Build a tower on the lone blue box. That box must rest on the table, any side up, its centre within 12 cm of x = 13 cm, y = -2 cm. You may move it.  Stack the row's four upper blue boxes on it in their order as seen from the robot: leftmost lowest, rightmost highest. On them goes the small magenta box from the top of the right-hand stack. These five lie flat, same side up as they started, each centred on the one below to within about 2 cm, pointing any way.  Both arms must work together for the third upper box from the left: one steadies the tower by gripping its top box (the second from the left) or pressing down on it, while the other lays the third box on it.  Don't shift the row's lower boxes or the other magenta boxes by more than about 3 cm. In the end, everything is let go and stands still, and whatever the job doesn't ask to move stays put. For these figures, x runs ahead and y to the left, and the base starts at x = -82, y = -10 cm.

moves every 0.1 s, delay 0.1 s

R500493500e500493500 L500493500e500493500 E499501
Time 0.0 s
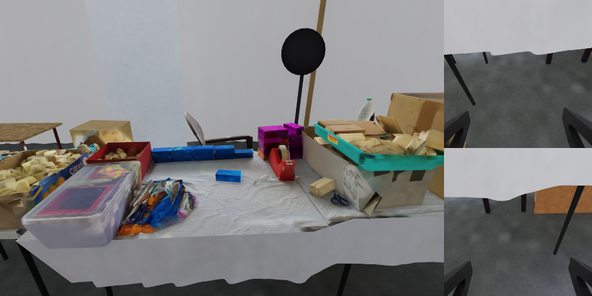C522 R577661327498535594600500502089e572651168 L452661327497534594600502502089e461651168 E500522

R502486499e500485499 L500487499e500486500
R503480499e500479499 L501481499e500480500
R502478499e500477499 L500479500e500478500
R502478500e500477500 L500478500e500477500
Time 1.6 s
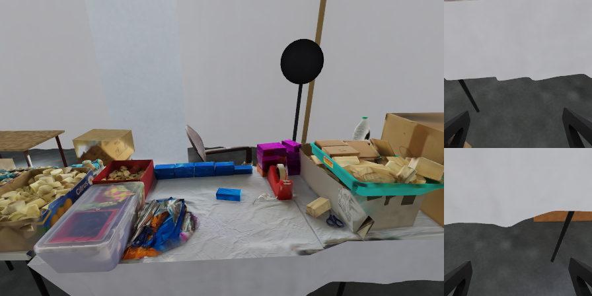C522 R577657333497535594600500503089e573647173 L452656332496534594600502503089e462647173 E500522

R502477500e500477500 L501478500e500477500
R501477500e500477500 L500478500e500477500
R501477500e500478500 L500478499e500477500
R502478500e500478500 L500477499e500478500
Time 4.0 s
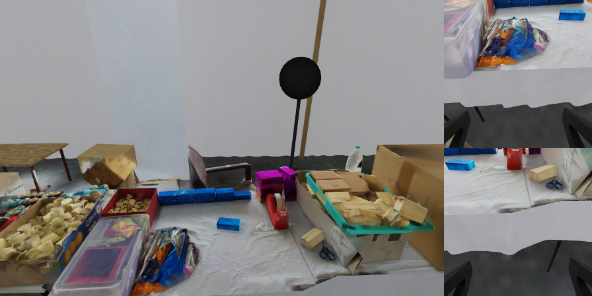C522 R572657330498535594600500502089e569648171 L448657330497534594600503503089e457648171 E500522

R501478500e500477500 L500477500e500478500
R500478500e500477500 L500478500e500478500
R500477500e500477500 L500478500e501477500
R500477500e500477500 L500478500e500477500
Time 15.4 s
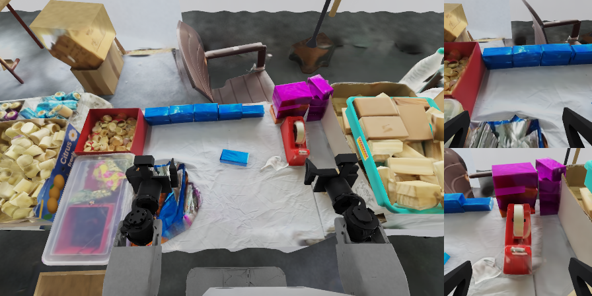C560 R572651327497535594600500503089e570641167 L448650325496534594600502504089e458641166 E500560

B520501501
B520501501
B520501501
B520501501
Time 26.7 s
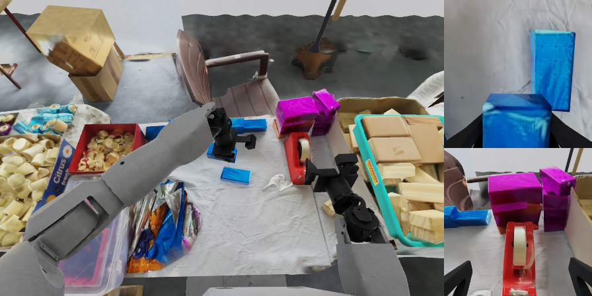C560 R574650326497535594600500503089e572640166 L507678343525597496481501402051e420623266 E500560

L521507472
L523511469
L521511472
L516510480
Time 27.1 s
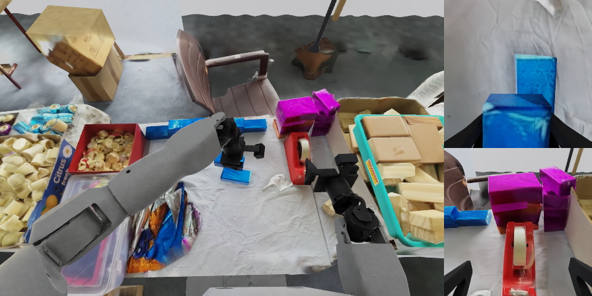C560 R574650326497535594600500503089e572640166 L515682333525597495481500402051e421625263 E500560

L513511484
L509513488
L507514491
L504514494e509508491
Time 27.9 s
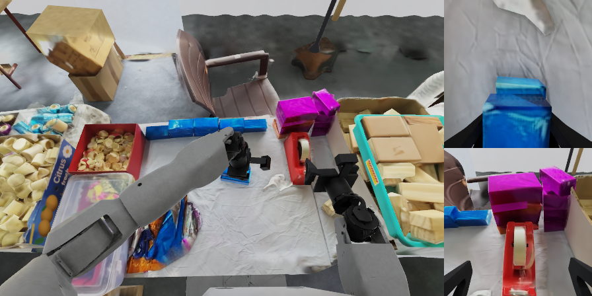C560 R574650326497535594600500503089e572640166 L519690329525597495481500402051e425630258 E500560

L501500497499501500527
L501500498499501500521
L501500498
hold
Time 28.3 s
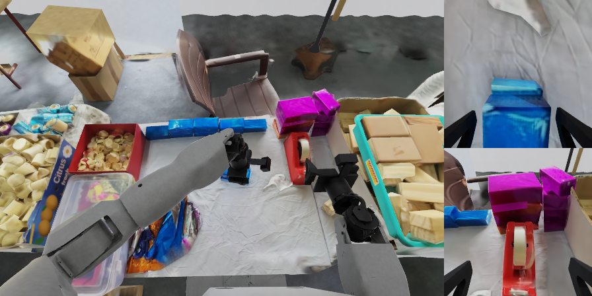C560 R574650326497535594600500503089e572640166 L519690328525597495481500402077e425630258 E500560

hold
hold
L498490500
L496482501
L490471506
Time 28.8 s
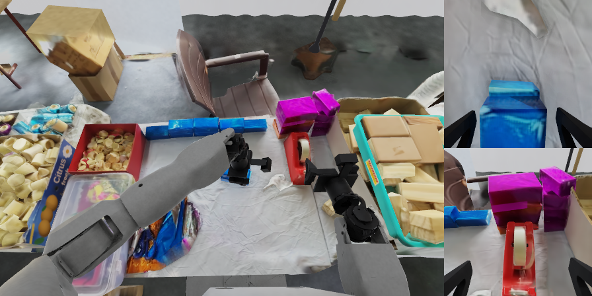C560 R574650326497535594600500503089e572640166 L520687327526596493479499402077e424629259 E500560

L484465509501498499500
L475467517501497499500
L470473521500497498500
L464484526500496498500e484492498
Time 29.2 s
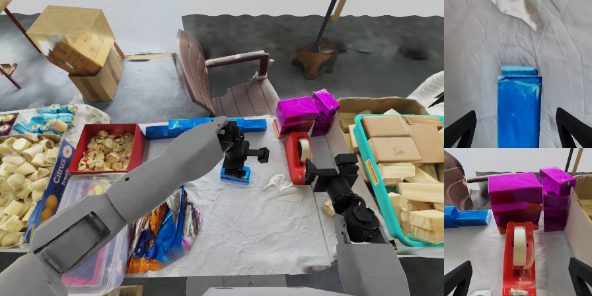C560 R574650326497535594600500503089e572640166 L513675332528596494481500402077e419626260 E500560

L458491532500495497500e484493496
L450499537500494496500
L444504538499494495500
L441506541498493495500
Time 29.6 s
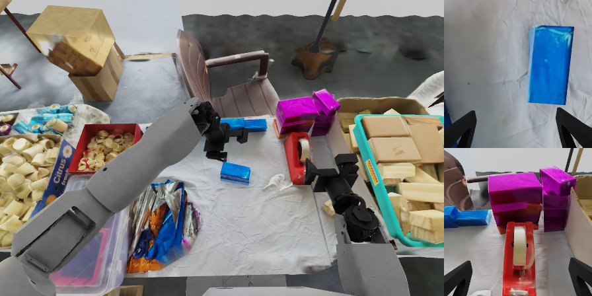C560 R574650326497535594600500503089e572640166 L496672346535594497487501401077e414623261 E500560

L440504544499492495500
L443503544499492494500
L444500545499492494500
L443499547500493495500
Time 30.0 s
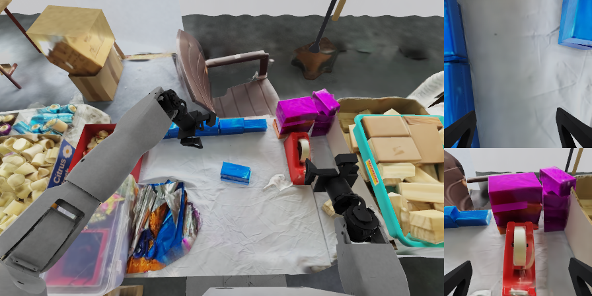C560 R574650326497535594600500503089e572640166 L474674362544590498497500400077e411619263 E500560

L444499546500493495500
L452498540500494496500
L459498534500495497500
L475498524500498498500
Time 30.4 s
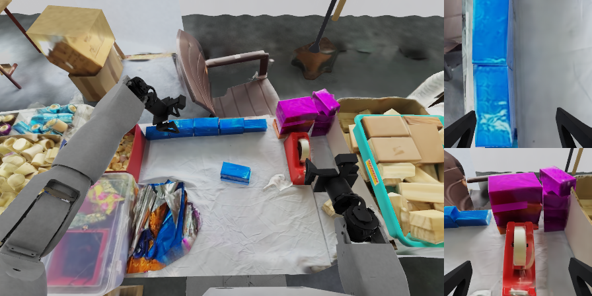C560 R574650326497535594600500503089e572640166 L452675378548588503505500400077e411615269 E500560

L485497517500499498500
L494497508
L499498503
hold
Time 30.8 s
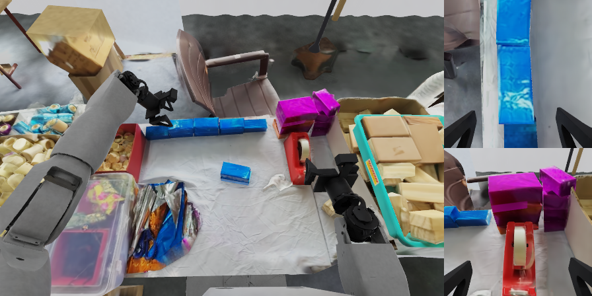C560 R574650326497535594600500503089e572640166 L448674382549587503506500400077e413612273 E500560

hold
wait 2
L503506500
L507512501499499499500
L513523501499498499500
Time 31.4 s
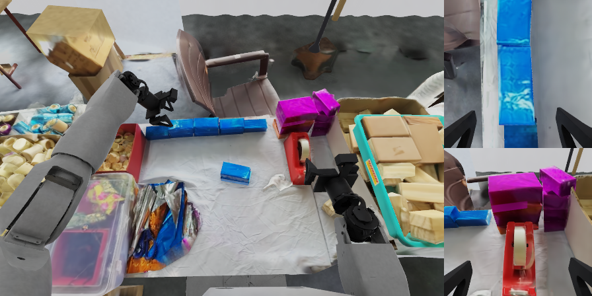C560 R574650326497535594600500503089e572640166 L449676382550587503506500400077e415613274 E500560

L518531501500497499500
L518528500
L514523498
L509517499
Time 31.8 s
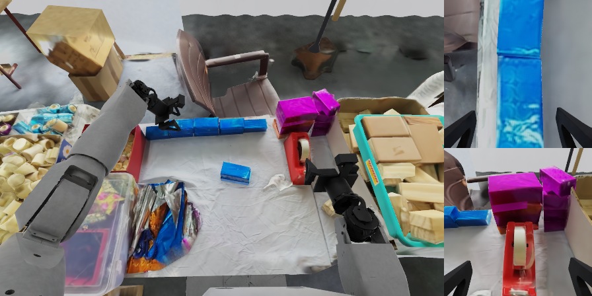C560 R574650326497535594600500503089e572640166 L456686383551586504509500400077e420615275 E500560

L506512501
L503506501
hold
L499499500500500501460
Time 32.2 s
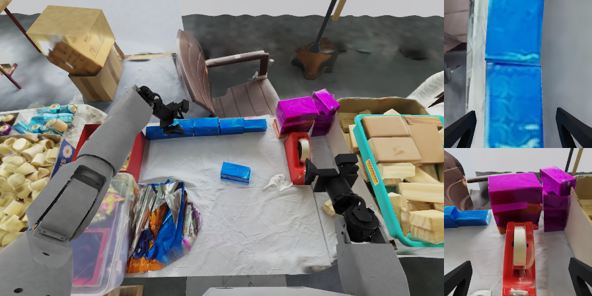C560 R574650326497535594600500503089e572640166 L457690383551586504509499400077e423616276 E500560

L499499500500500501460
L499500500500500501471
L499500500500500500491
L499499500500500500491
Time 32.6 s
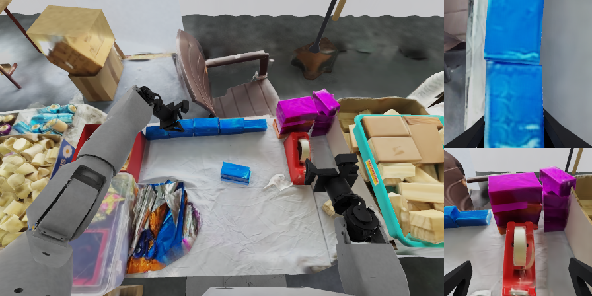C560 R574650326497535594600500503089e572640166 L457690383550586504509499400045e422616275 E500560

L500499500500500500491
L498494500
L496489500
L493477499
L491467500
L490461499501502500490
L492461498501505500490
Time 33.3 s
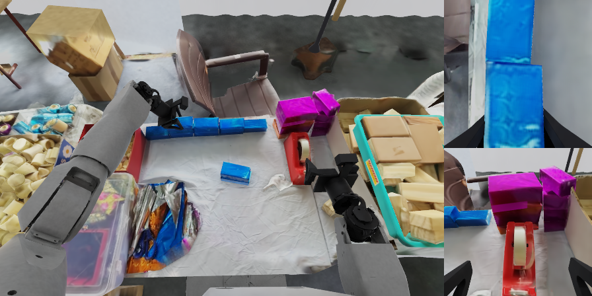C560 R574650326497535594600500503089e572640166 L455681382550587502507499400045e418615274 E500560

L504468492501508500490
L512473490501510499490
L525483483500515499490
L534491478500518499490
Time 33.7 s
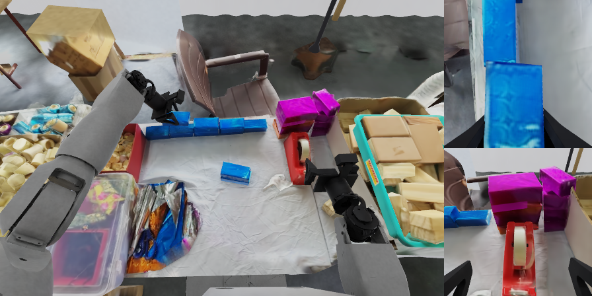C560 R574650326497535594600500503089e572640166 L457672377549587496494499400045e414614273 E500560

L544495473500524499490
L550495469501528499490
L553496468501530499490
L553494470501531499490e513494513
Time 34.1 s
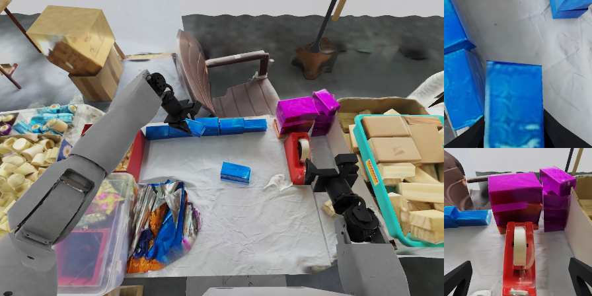C560 R574650326497535594600500503089e572640166 L475672364545587477458498409045e418614275 E500560

L553494471501530499490e513490517
L552490472501529499490
L546488478501523499490
L543492478501518499490
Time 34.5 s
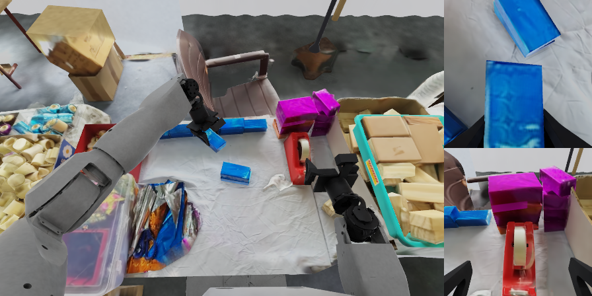C560 R574650326497535594600500503089e572640166 L494672353533587462427498432045e423613279 E500560

L531495483500512499490e504488512
L521496488500508499490e497483513
L507492500501503499490
L497488510
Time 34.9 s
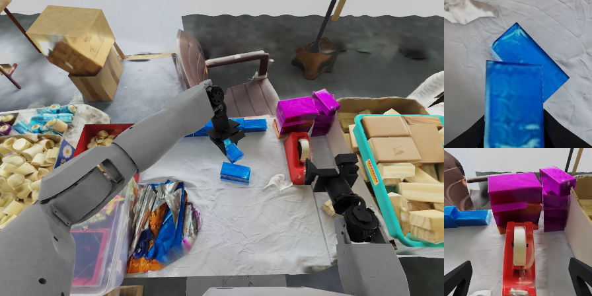C560 R574650326497535594600500503089e572640166 L505672346528586458418498443045e427611282 E500560

L496493505
L499497500
L500497500
L501498500
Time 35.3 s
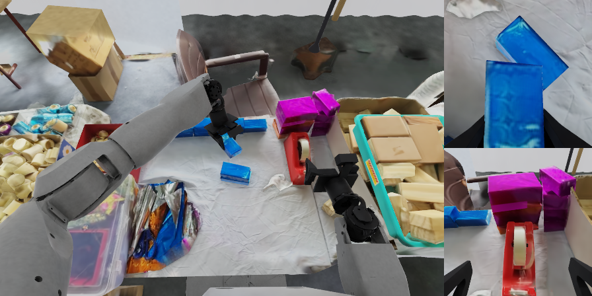C560 R574650326497535594600500503089e572640166 L504670348529587459419499442045e426610283 E500560

L500498500
L500498500
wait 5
L503500493
L506501486
L510503476e487495496
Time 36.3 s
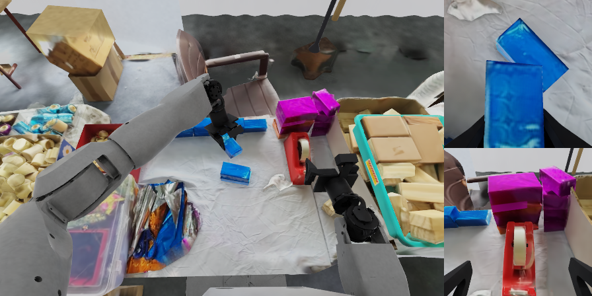C560 R574650326497535594600500503089e572640166 L505670346530586459419500442045e424610283 E500560

L512506469e484495496
L510506471
L509503479
Re507498499 L508506482
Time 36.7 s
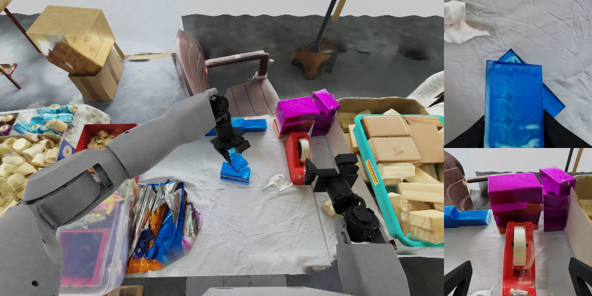C560 R574650326497535594600500503089e573640166 L510674335529586458419500442045e421610280 E500560

Re507498499 L507509482e494496499
L504514486e495495501
L500513492
L500507502
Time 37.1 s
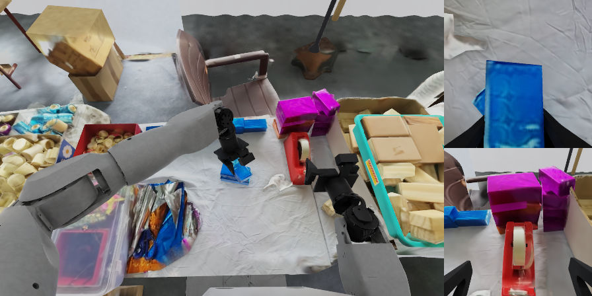C560 R575650326497535594600500503089e573640166 L513679328529586457418499443044e419611279 E500560

L501508503
L499507501
L500502501
L501500500500500501529
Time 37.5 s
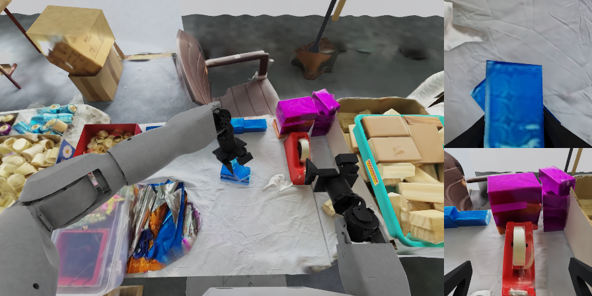C560 R575650326497535594600501503089e574640166 L511681330529586459419499441044e419611279 E500560

L501499500500500500529
L502499500501500500521
hold
hold
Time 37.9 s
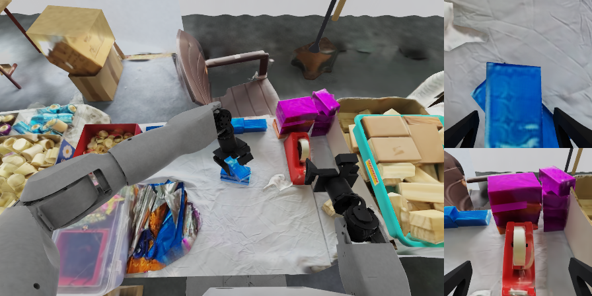C560 R575650326497535594600500503089e574640166 L512681330529586459419499441071e420611279 E500560

hold
hold
R494501497501498500486 L498492503
R487504493501496500486 L496484505
R476511487502492501492 L491474512500498500500e490482509
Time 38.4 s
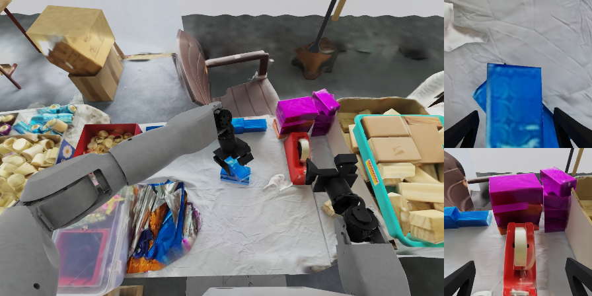C560 R572650325495533594600501505074e575639165 L512680329529586458418499442071e419610280 E500560

R468516482502490501500 L488467519500496500500e487478511
R464520479502488500500 L480468531501492500500
R463519478502487500500 L479472534501488499500
R464519478503487500500 L476484532499485499500
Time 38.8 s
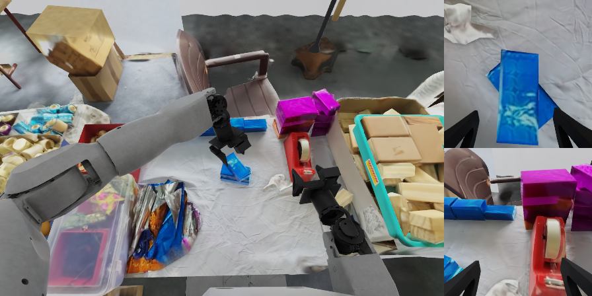C560 R558656318479529593598503521073e578636159 L508668339534586462424501435071e415605282 E500560

R464519478503488500500 L472494532499483500500
R462520479503488500500 L467502539499477499500
R461520480503487500500 L464504545499473498500
R464520485503488500500 L460507549498470498500
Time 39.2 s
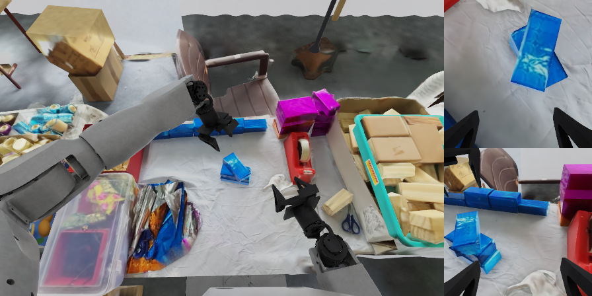C560 R542663310463524590593502538073e582634155 L497667354546585473446502416071e411603281 E500560

R468520489502489500500 L459510548497469499500
R472519496502490500500 L461512548498470498500
R475516502503491500500 L461513547498472498500
R480514510503493500500 L466512541498477498500
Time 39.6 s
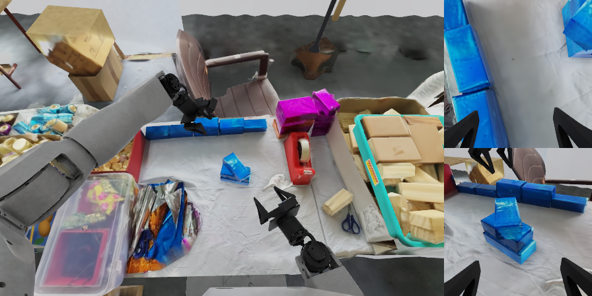C560 R530672306450521584586502550073e584635158 L481671373556583493485501401071e410604280 E500560

R483515513503493500500 L471511535498482499500
R487512514503494500500 L484507525499489499500
R492509514502495500500 L492503517500494499500
R496503508501497500500 L498499509
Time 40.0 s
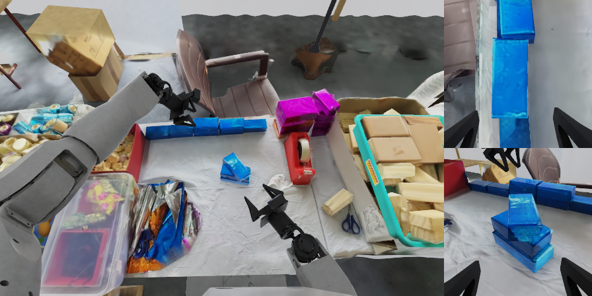C560 R524677310444518581582501557073e584638164 L471676383556583501504499400071e412604281 E500560

R499500504 L500496505
R500498501 L500495503
R499498499 L500496503
R499498499 L500496502
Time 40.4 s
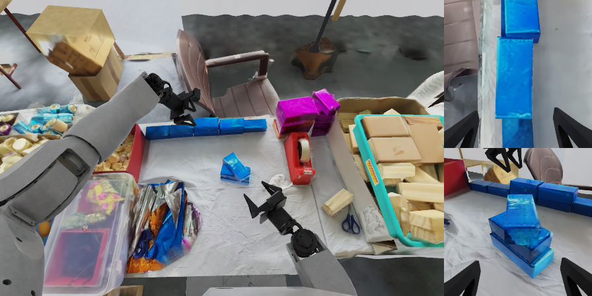C560 R524678312443518580582501558073e584640167 L471676384557582502504499400071e413604281 E500560

R499498499 L500496502
L501497502
L500497501
L500498501
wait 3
R496499508 L505505500
R492500515 L509511500
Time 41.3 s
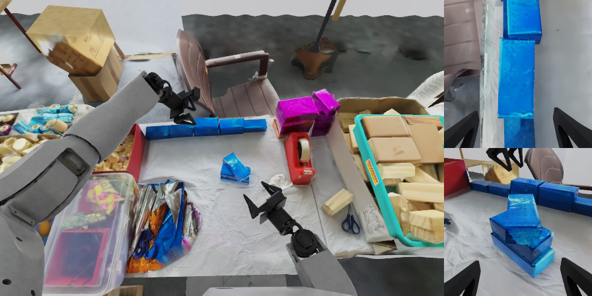C560 R524678311443518580581501558074e584640169 L471676385557582502505500400071e415605282 E500560

R485500527 L517521499499502500500
R482500536 L523528498499503500500
R483499532 L522527498
R486499525 L519520498
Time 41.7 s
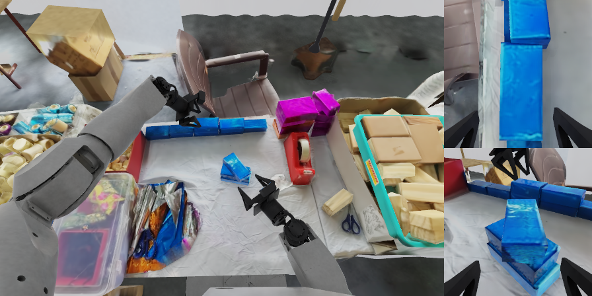C560 R517678322442517579581501559074e580643176 L478683386558582501503500400071e421606284 E500560

R490500518 L511515498
R492504513 L507513498
R495501508 L501509498
R498500504 L499505498
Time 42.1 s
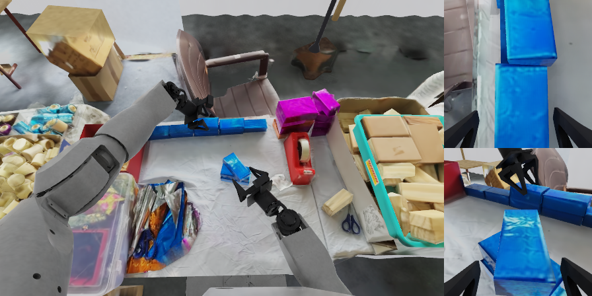C560 R514679326442517579581501559074e577645181 L483687386558581501502500400071e427608285 E500560

R500499503501500499461 L499502498500500501464
R500500502500500499461 L498501498500500501464
R500499502500500499474 L498502498500500501477
R500498501500500500490 L499502498500500500489
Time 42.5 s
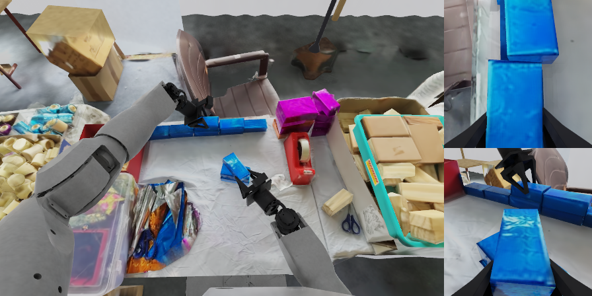C560 R514680326442518579581500559045e577646182 L482688386558582501503500400047e427608285 E500560

R500498500500500500490 L499502498500500500489
R500498500500500500490 L499502498500500501489
R500499500 L498496498
R500501500 L497491498
L493478498
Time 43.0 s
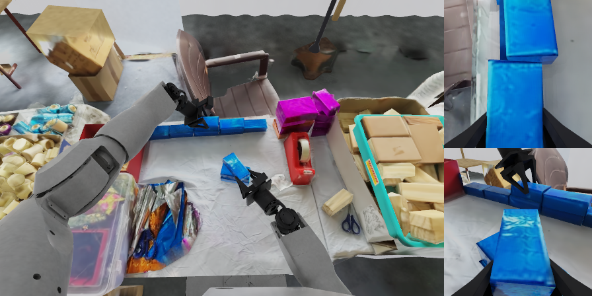C560 R514680326442518579581500559045e577646182 L482687385557582501502500400047e424608284 E500560

L489465501
L488458500500498499490
L489454500501495499490
L495459491501493499490
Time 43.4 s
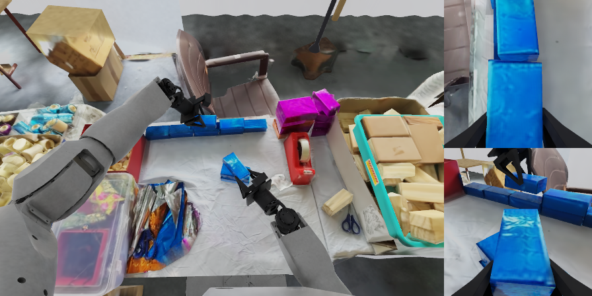C560 R514680327442517579581500559045e577646182 L479676383556583502505499400047e416607281 E500560

L499467482501492499490
L504477470500490499490e470508468
L507487460499488499490e471513462
L513489447499483499490
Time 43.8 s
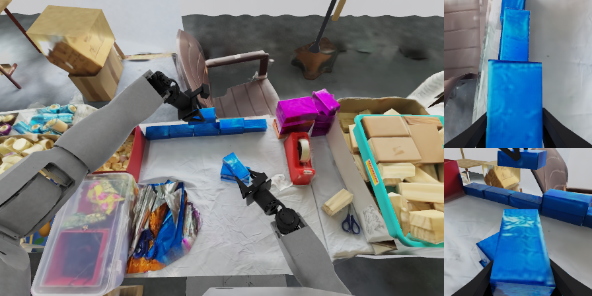C560 R514680327442517579581500559045e577646182 L481665376556582513520502402047e405608271 E500560

L518487437498481499490
L519487432499479499490e479525440
L521489427499477499490e488531434
L521494427499479500490e495533434
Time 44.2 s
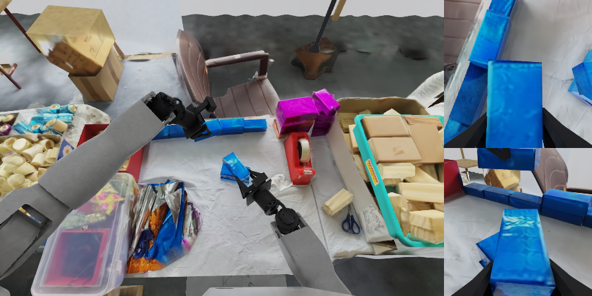C560 R514680327442517579581500559045e577646182 L486663358552582524541501409047e398615255 E500560

L522496425499480499490e496528437
L519497433499484499490e491515451
L516499441498488500490e487504464
L509499460497495500490e489498480
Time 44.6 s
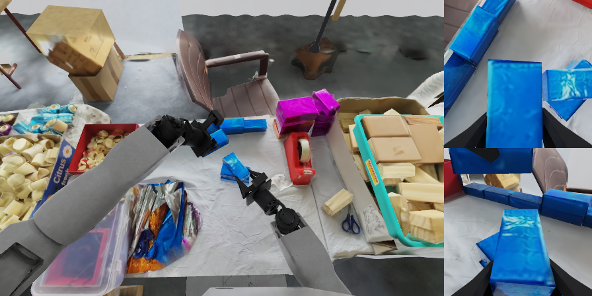C560 R514680327442517579581500559045e577646182 L493662340547581534558501419046e396620243 E500560

L502498485
L495491510
L497490510
L500494504
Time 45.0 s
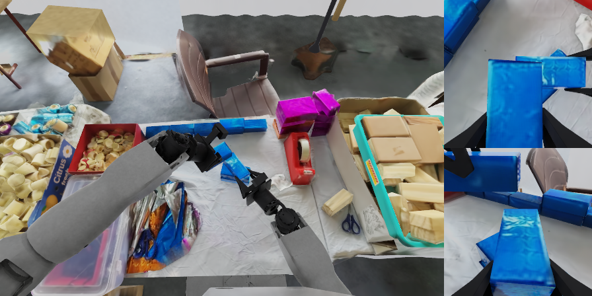C560 R514680327442517579581500559045e577646182 L494663335547582532558499419046e394620238 E500560

L500496502
L499497501
L499497501
L499498501
hold
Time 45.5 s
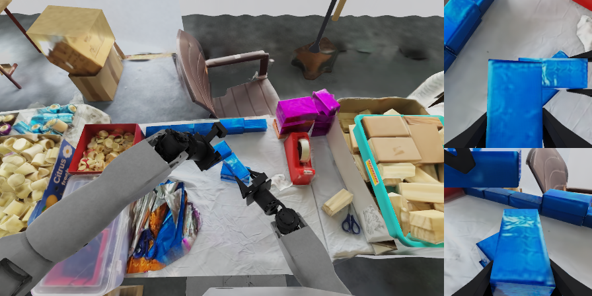C560 R514680327442517579581500559045e577646182 L493662336547582533558499419046e394620239 E500560

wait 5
L507500498
L514501496
L522503494
L528504492
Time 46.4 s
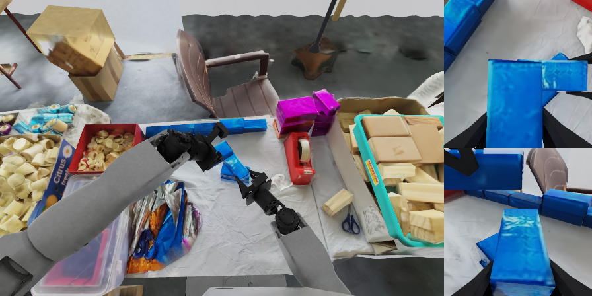C560 R514680327442517579581500559045e577646182 L496664335546583533559499419046e395620240 E500560

L528504493
L525504495
L520507496
L517509496
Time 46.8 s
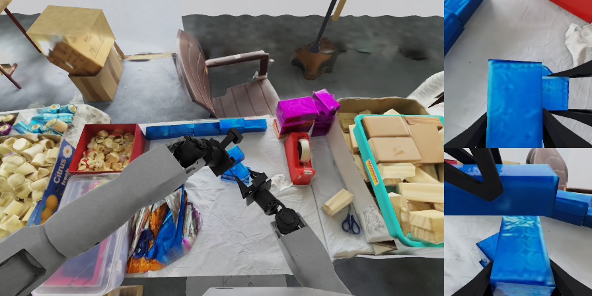C560 R514680327442517579581500559045e577646182 L506666332547582533558499419046e398621244 E500560

L512512496e501495509
L508514496e497491511
L504511499
L495507509502498501490
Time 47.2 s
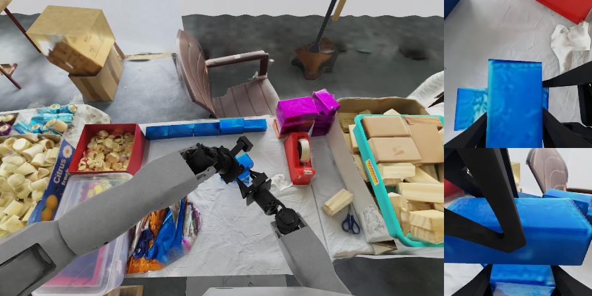C560 R514680327442517579581500559045e577646182 L512671330548582531558498418046e400621246 E500560

L497507503
L499504499e496494504
L498502499500500501528e496493505
L498503497499501501528
